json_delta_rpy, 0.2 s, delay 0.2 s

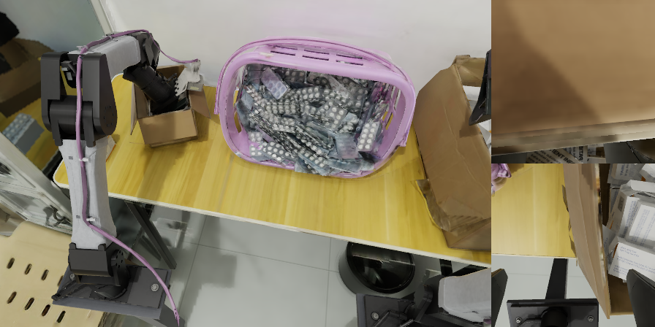R 276 -359 313, 47 -2 -88, -3 -100 0, 87. L 430 281 35, 3 -51 -86, -93 -32 16, 50. Camera -121 17 716, 54 7 -84, 12 -99 0

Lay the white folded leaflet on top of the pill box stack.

{"left": {"position": {"x": 0.2, "y": 0.1, "z": -0.9}, "grip": 0.28}}
